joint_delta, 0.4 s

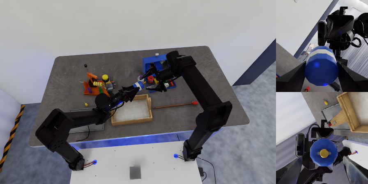R joints 12 95 96 -69 -59 50, 312 -83 291, -2 88 -47, -45 -43 -78, 63. L joints -39 95 40 71 26 -44, 303 -38 269, 40 -89 24, -78 -19 60, 45. Camera -127 -16 881, 55 -4 -83, -8 -100 -1

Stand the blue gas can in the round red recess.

R525493466569517548501 L500500500500500500455
